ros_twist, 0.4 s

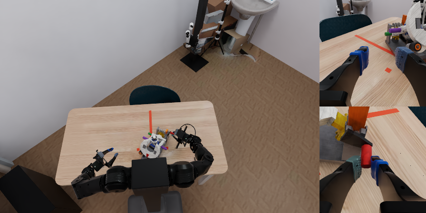R 338 -163 84, 56 65 -51, 82 -51 25, 14. L 214 229 175, 65 -76 0, -76 -65 1, 39. Camera -162 -38 1334, 50 -3 -86, -8 -100 -1

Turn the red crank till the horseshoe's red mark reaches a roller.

right_twist: {linear: {x: 0.000, y: -0.001, z: 0.002}, angular: {x: 0.00, y: 0.00, z: 0.00}}
right_gripper: {position: 0.006}
left_twist: {linear: {x: 0.000, y: 0.000, z: 0.000}, angular: {x: 0.00, y: 0.00, z: 0.00}}
left_gripper: {position: 0.039}
